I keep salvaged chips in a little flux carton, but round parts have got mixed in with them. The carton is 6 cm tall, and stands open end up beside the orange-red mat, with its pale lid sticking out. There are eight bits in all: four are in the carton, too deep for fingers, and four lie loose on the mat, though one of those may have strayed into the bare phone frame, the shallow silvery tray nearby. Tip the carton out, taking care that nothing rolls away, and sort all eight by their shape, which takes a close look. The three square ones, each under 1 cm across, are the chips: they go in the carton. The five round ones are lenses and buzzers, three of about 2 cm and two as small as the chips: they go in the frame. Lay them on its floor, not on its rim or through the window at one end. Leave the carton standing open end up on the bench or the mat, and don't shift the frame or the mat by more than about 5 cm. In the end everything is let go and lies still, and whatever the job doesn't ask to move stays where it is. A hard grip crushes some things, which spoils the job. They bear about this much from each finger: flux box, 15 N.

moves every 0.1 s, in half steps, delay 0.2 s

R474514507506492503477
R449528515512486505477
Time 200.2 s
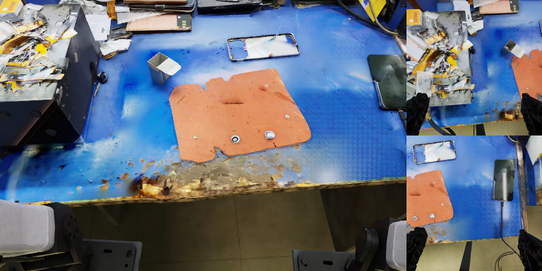C559 R571562336500589546600502496094 L435558342503587549600499496094

R427538521520480507489
R419526527528480509500
R419514536535480513500
R421512542536482514500
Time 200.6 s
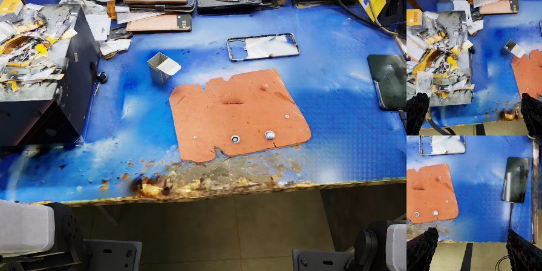C559 R560572336493588547600504508072 L435558342503587549600499496094

R419514543536482514500
R416514543534482515500
R416510543537482516500
R417508544537482516500
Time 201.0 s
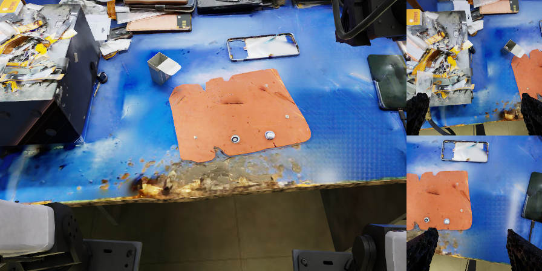C559 R549579339484583553598506519072 L435558342503587549600499496094

R416506543538480518500
R415504545538480518500
R414502544538480518500
R413500544537480521500
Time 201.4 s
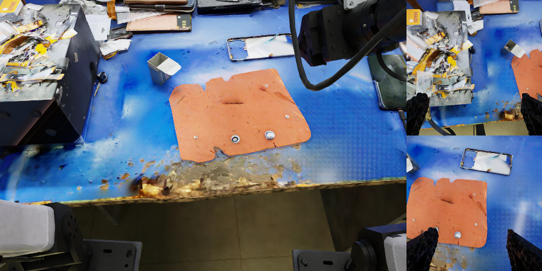C559 R537587343474576559595508532072 L435558342503587549600499496094

R413498544537480521500
R411502545537478521500
R408508545534478520500
R408510545532478521500
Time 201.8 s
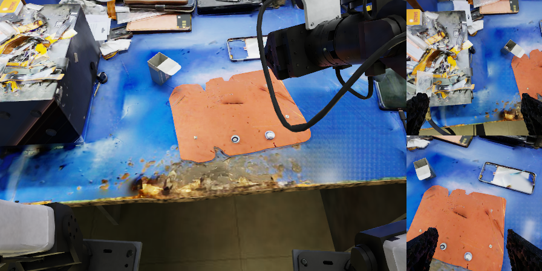C559 R525592347463567564590508544072 L435558342503587549600499496094

R407506543532478521500
R407502543535476522500
R406502541535476522500
R407502539535476522500
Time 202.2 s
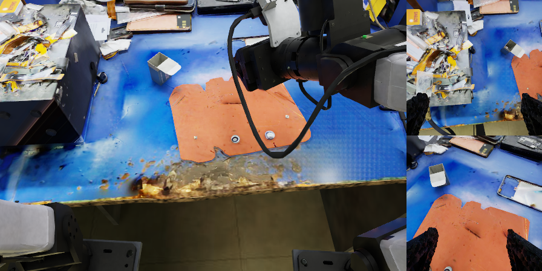C559 R512600351453560565583507555072 L435558342503587549600499496094

R406500537535474522500
R405496535538474522500
R404496533538472522500
R405496531539472520500
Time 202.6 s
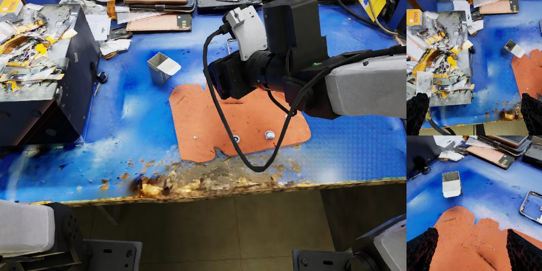C559 R498609356441550564575506565072 L435558342503587549600499496094

R410494528539472520500
R430476523533478518500
R446472526529484516500
R457468529527490515500
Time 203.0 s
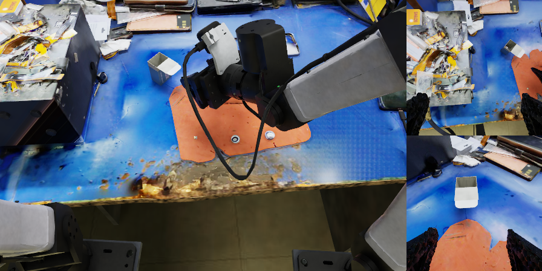C559 R489617358433544560569504573072 L435558342503587549600499496094

R460480527523492512500
R466492521517494509500
R470490519517494509500
R472482520517494509500
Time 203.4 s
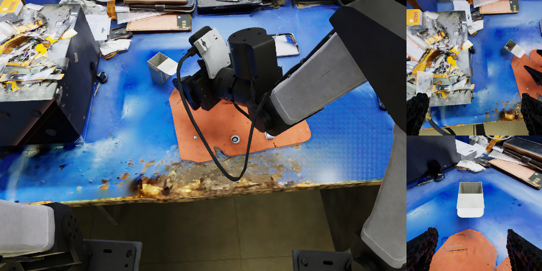C559 R485620360431539561567502574072 L435558342503587549600499496094

R474482519515496510500
R475482516514496508500
R475484516513496507500
R477486515511496508500
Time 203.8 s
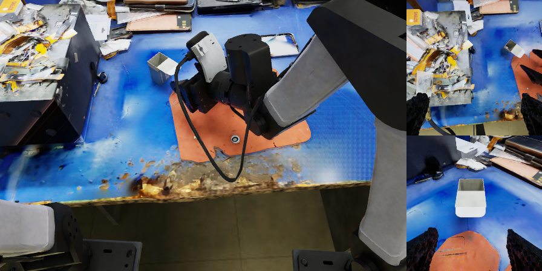C559 R484622361430537561567502575072 L435558342503587549600499496094

R478484514511496508500
R482480513511496508500
R483476510511496508500
R483474510511496508500
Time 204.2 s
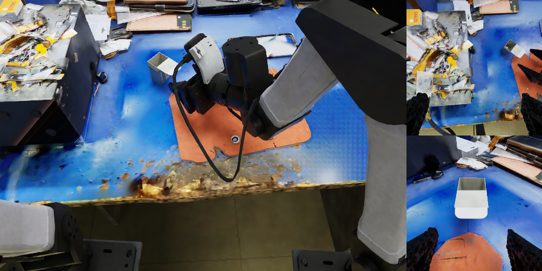C559 R483623362430537561566502575072 L435558342503587549600499496094

R483476510510496506500
R483478510510496506500
R484478509510496506500
R484478509510496506500
